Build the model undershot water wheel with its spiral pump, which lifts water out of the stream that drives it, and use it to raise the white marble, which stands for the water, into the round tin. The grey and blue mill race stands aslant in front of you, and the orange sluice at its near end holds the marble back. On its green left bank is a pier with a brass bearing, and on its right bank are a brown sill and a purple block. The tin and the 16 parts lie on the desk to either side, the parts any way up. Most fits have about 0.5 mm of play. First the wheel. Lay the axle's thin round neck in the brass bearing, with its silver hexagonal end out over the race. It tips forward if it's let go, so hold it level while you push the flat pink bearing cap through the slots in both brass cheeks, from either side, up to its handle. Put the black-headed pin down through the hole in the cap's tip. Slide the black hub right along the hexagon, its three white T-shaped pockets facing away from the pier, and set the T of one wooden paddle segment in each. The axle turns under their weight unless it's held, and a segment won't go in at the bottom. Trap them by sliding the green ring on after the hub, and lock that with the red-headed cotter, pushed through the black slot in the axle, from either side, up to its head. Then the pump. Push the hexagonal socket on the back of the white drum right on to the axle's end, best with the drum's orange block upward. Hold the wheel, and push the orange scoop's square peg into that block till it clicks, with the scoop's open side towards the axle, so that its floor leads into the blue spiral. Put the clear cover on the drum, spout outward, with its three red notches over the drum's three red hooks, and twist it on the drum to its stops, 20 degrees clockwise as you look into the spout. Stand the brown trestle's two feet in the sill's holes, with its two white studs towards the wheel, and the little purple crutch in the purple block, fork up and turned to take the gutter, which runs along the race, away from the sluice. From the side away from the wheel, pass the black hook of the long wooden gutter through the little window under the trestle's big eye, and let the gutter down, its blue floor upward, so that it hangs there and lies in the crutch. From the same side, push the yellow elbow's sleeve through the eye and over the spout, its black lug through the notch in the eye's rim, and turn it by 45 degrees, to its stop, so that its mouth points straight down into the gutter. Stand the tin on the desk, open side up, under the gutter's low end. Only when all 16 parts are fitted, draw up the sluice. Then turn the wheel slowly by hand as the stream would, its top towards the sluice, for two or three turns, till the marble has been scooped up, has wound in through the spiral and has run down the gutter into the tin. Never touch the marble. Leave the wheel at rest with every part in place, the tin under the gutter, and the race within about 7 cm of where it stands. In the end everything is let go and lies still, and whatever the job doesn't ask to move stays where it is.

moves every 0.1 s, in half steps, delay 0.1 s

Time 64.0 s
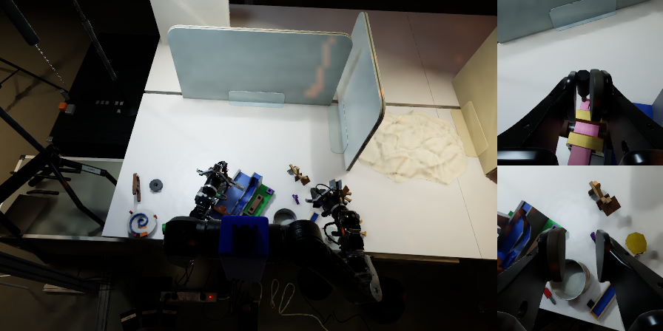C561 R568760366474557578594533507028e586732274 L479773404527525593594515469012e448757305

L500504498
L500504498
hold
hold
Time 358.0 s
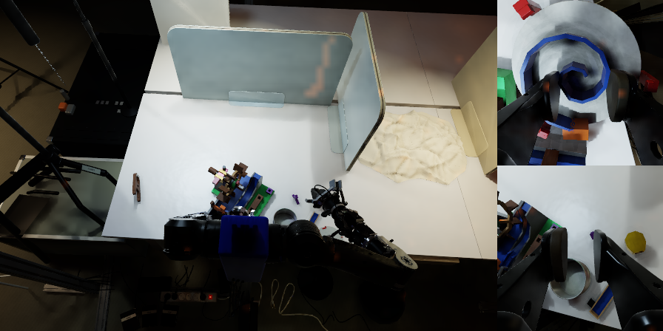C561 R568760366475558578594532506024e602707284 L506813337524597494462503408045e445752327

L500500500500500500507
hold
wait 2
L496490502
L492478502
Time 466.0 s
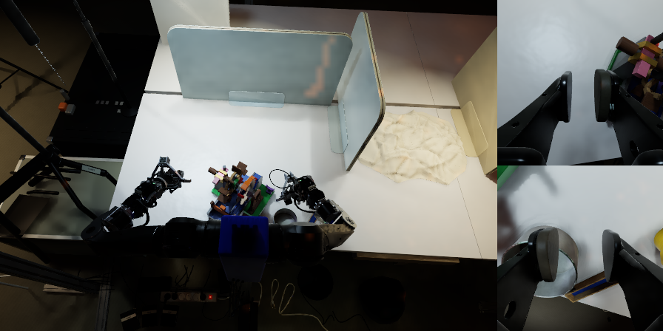C561 R552803373492599511595504530040e580739321 L437762385521571567598483488021e398712307

R563510470494560500500
R565510470494562500500
R565510472492562498500
R567510470492562496500
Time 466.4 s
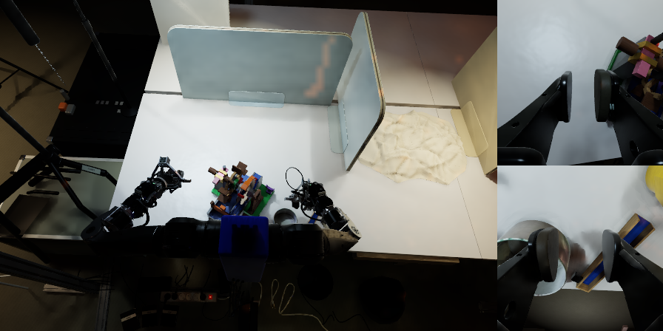C561 R564806365497600506598504483040e583739314 L437762385521571567598483488021e398712307

R565508472494562496500
R557506478496554496500
R549504482496544498500
R528500495500524500500
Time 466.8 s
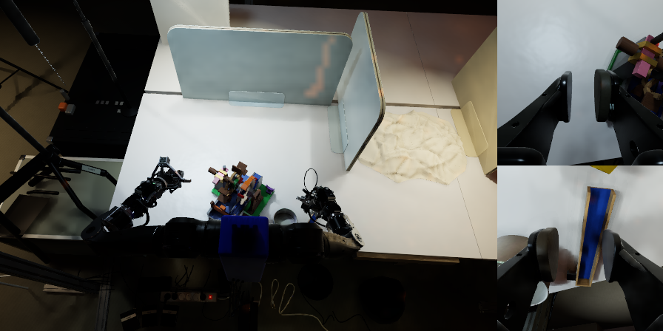C561 R574809359499600500586501449040e584740310 L437762385521571567598483488021e398712307

R516496506502508498500
R506492512
R504492512
R504490514
R504490514
R504492510
R504496508
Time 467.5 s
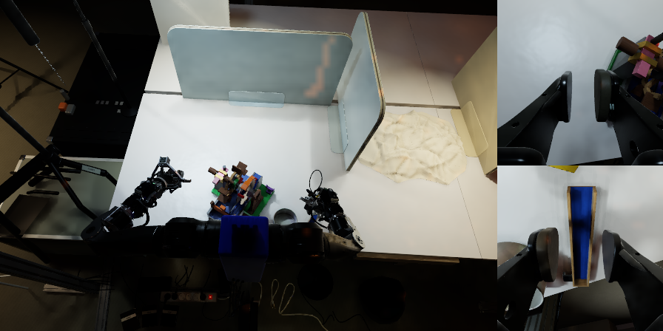C561 R576809358500600499584499446040e584740309 L437762385521571567598483488021e398712307

R502496506
R500496506
R500498504
hold
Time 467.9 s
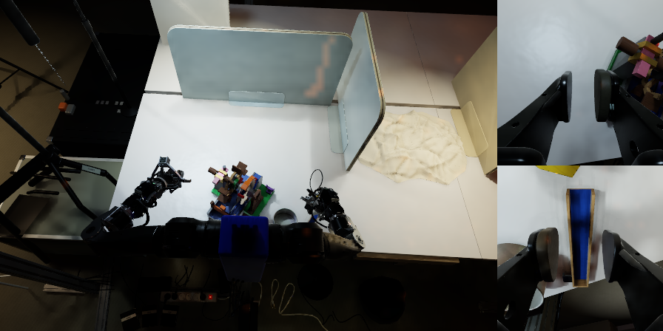C561 R576809359500600500584500446040e584740309 L437762385521571567598483488021e398712307

hold
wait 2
R502516504
R504532508500500498500
R500538502
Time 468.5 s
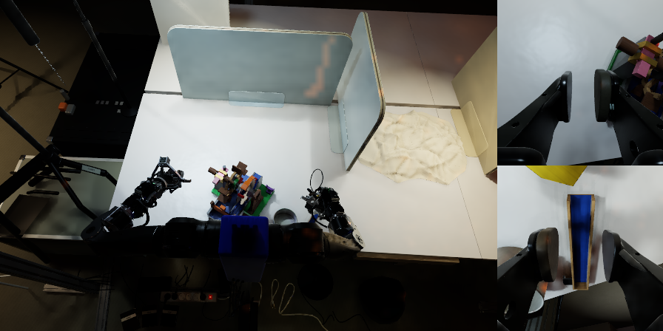C561 R577810360501600501584500446040e583740309 L437762385521571567598483488021e398712307

R494536496
R494532494
R494528496
R494518498498500500472
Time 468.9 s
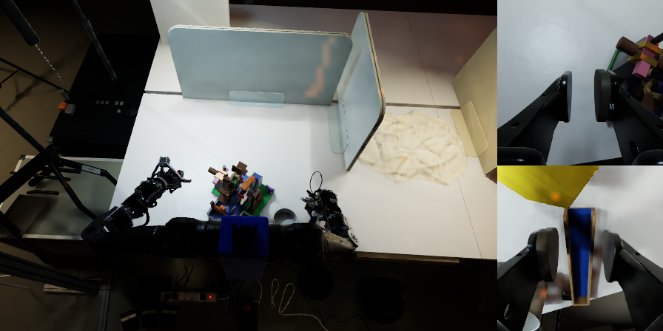C561 R578816360502600501583499445040e580742311 L437762385521571567598483488021e398712307

R494510496500500500472e486512496
R496506496500498500483e490510494
R494504496500500502486
R494506490496500502487
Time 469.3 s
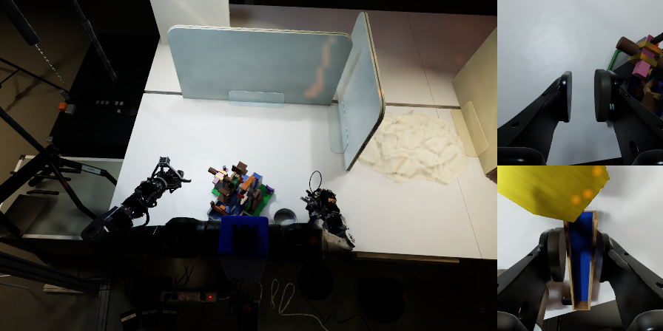C561 R578816362503600503583499445027e579743311 L437762385521571567598483488021e398712307

R494506490496500502487
R496504494
R498504494
R500502496
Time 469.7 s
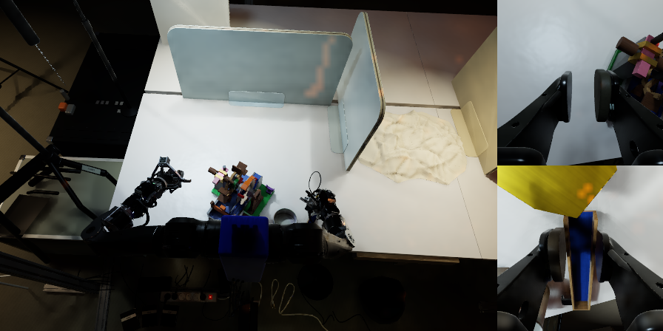C561 R577817361502600502584500445027e579743311 L437762385521571567598483488021e398712307

R500502496
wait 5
R498476500
R498450502
R485420530
R476404555506500496490
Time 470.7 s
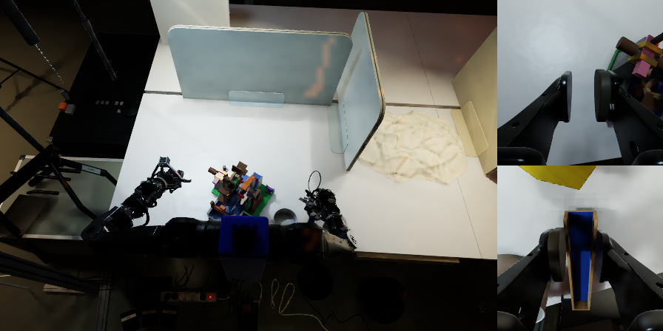C561 R575811359500600497583498444027e580742312 L437762385521571567598483488021e398712307

R446414582506500498490
R431428602508500500490
R409454609506498504490e421524586
R385476606504500510490
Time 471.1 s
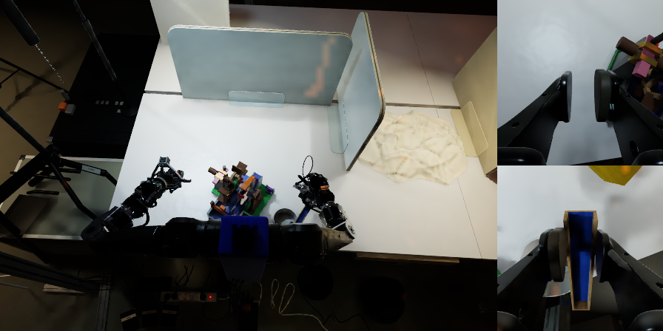C561 R565799372503600496583496444027e575742322 L437762385521571567598483488021e398712307

R377490594502498508490
R379492590500496506490
R392496571498496506490
R414496561500494502490
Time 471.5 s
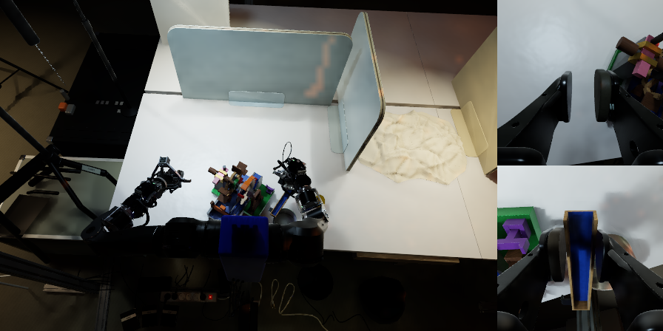C561 R543801385498600492583497445027e558744335 L437762385521571567598483488021e398712307

R455492541
R483488527
R501488518506500500490
R503490518506500500490
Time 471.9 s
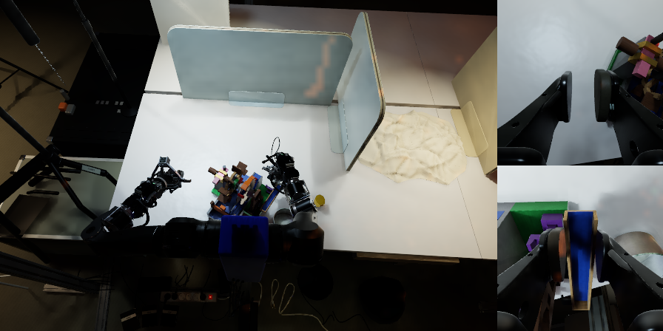C561 R538801388499600491584496447027e551742341 L437762385521571567598483488021e398712307

R502490516506500500490
R502488516506500500490
R500490514
R500492512
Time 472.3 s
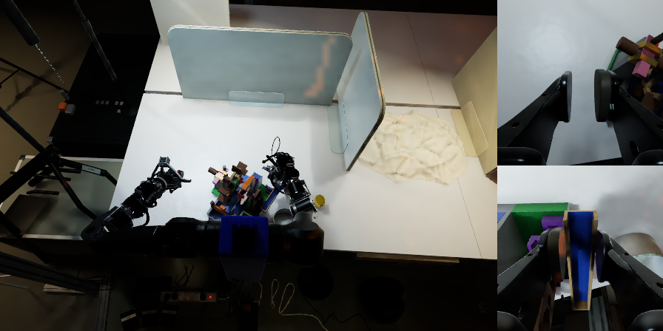C561 R538801389499600492584496447027e551742341 L437762385521571567598483488021e398712307

R500494508
R498496506
R498496504
R498498504
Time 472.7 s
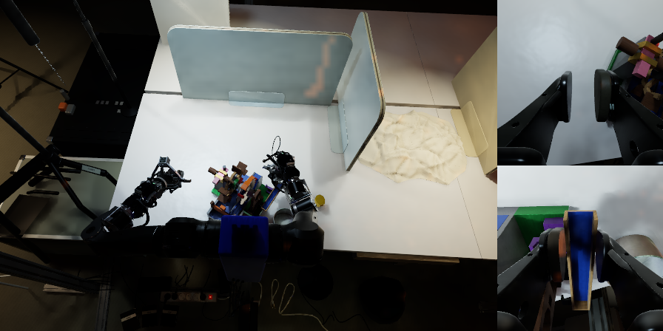C561 R538800389500600493584497447027e550742341 L437762385521571567598483488021e398712307

R496498504
R496498502
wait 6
Re472512493
hold
R490506490496504504490
R507514480492502498490
R518512485496500494490
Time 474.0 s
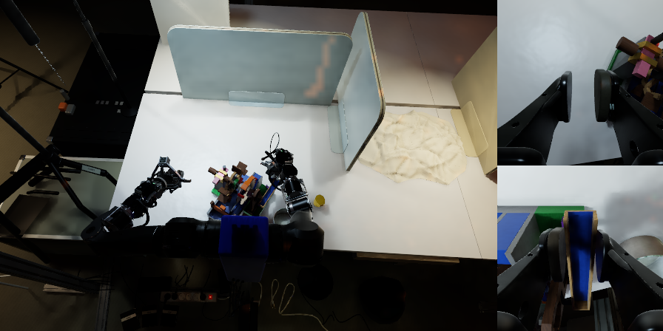C561 R535798392497600496585501447027e548742341 L437762385521571567598483488021e398712307

R516510488
R508506492
R504502498
hold
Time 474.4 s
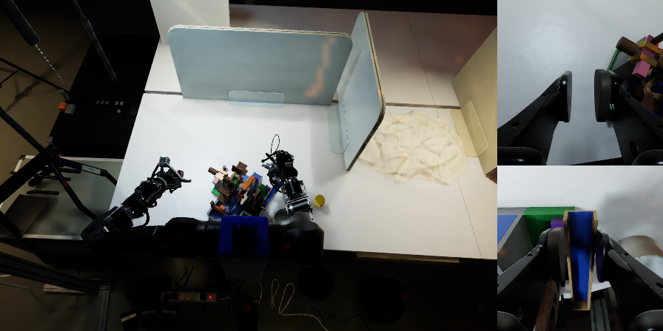C561 R537799391499600495584498447027e548743341 L437762385521571567598483488021e398712307

hold
hold
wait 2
R494498506
R490496512
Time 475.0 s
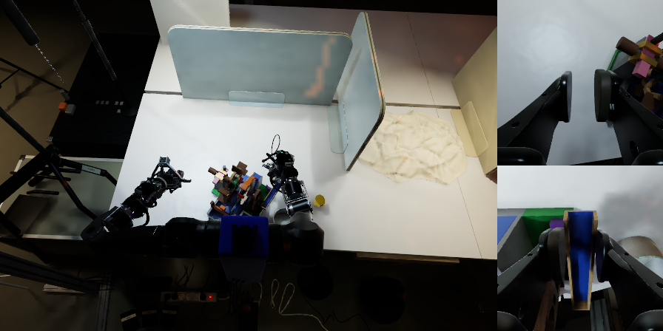C561 R538799391499600494584498446027e548743341 L437762385521571567598483488021e398712307

R488494510
R488496508
R494496504
R496496504
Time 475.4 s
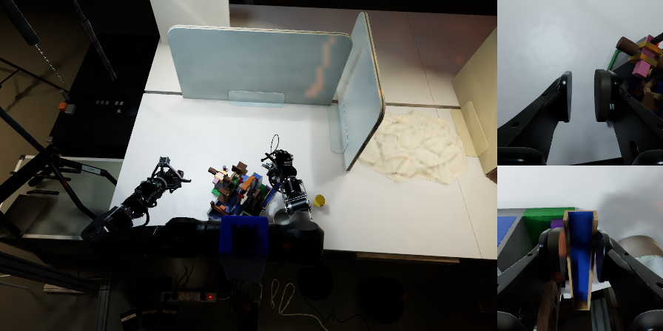C561 R537800391500600494584497446027e547742342 L437762385521571567598483488021e398712307

R496496506
R496498504
R496496504
R498498504
R500498504
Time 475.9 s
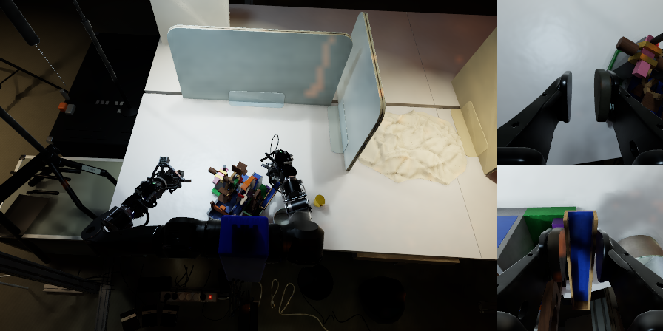C561 R537799391499600494584497446027e547742342 L437762385521571567598483488021e398712307

hold
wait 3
R498500500
R496498502
R496498502
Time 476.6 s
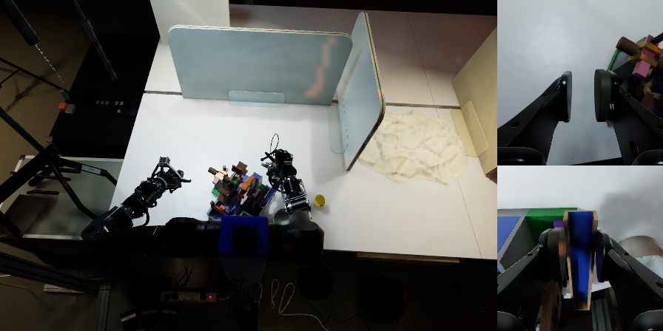C561 R536799392499600494584497446027e547742342 L437762385521571567598483488021e398712307

hold
hold
hold
R498502502
R496502504
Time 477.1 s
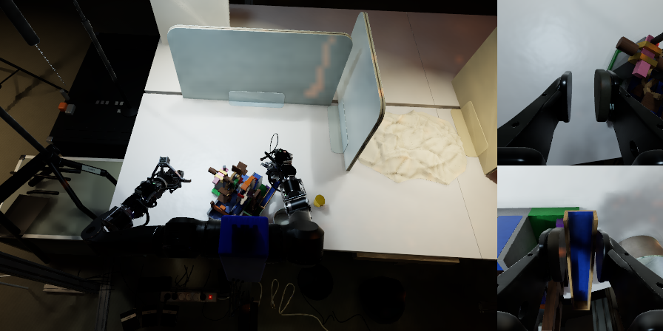C561 R536799392499600494584498447027e546742342 L437762385521571567598483488021e398712307

R496500504
hold
hold
hold
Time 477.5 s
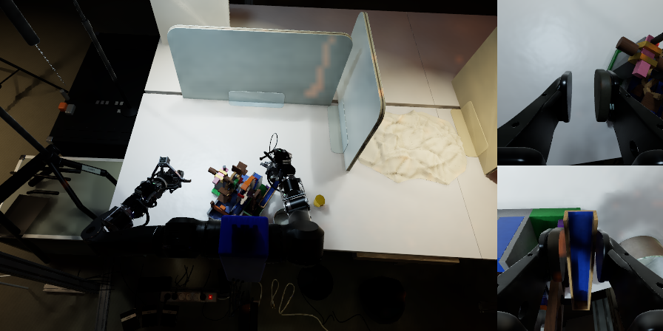C561 R536799392500600494584497446027e546741343 L437762385521571567598483488021e398712307

hold
R500502498
R500502494
R502502494
R502502496
R502504494
R502504494
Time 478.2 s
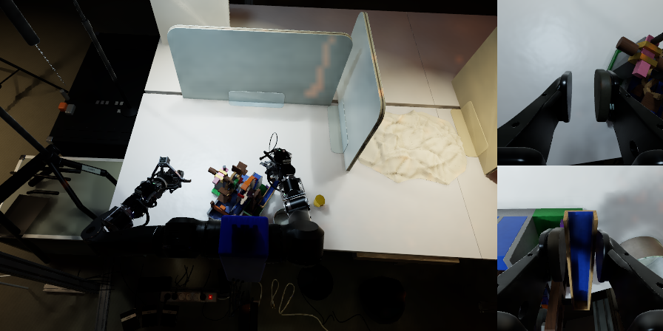C561 R535799393499600495585498447027e546741343 L437762385521571567598483488021e398712307

R502504494
R502504496
R502502496
hold
hold
